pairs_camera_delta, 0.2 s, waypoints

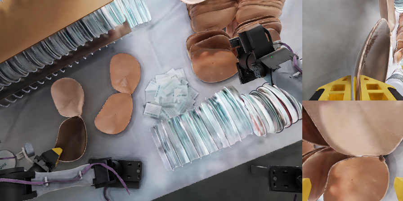R 293 -140 861, -4 -21 98, 32 92 21, 92. L -336 185 934, 53 -62 58, 31 -50 -81, 5. Camera 932, -17 -21 -96

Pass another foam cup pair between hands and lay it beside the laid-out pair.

R: position x=+4 y=+3 z=+18 rotation rx=-1.8 ry=+0.3 rz=+0.8 grip=+1 | L: position x=+2 y=+2 z=+8 rotation rx=-0.3 ry=-0.3 rz=+0.9 grip=-5
